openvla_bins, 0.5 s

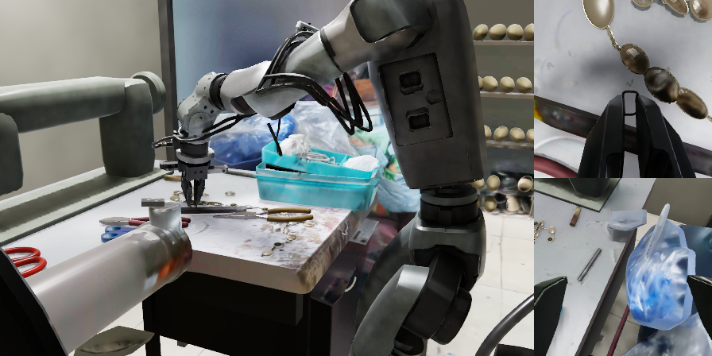R 58 -235 1145, -81 57 17, 2 -26 96, 82. L -138 43 925, -10 86 50, 93 -10 35, 7. Camera 311, 0 -96 -28

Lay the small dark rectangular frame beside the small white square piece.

128 128 128 128 128 128 255 136 110 117 128 128 128 0
